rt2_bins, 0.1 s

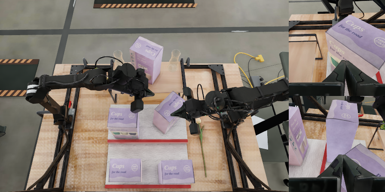R -61 -104 307, -4 89 -46, 99 8 6, 0. L 34 -15 301, -2 -82 -57, -100 3 -1, 0. Camera -303 11 1023, 42 1 -91, 0 -100 -1

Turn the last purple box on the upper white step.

0 129 125 127 129 128 130 255 128 126 127 127 129 130 255
